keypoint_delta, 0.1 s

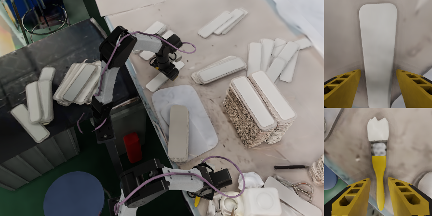R 148 1211 366, 7 97 24, 95 1 -31, 35. L 17 1209 940, 11 98 14, 74 1 -67, 74. Camera 1225, 0 85 52, 100 0 0

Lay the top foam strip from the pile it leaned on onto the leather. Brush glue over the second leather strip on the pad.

R501501500503500498495500501 L499502499494500499501500494
